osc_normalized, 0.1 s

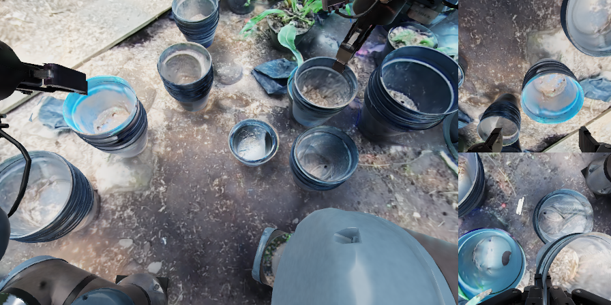R 434 -284 346, -12 16 -98, -71 68 20, 5. L 376 246 442, 44 -6 -90, 16 99 1, 87. Camera 79 -12 789, 38 -3 -92, -12 -99 -2

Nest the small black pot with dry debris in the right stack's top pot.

[-0.109, -0.024, -0.014, 0.000, 0.013, 0.012, 1.00, 0.000, 0.000, 0.000, 0.000, 0.000, 0.000, -0.99]
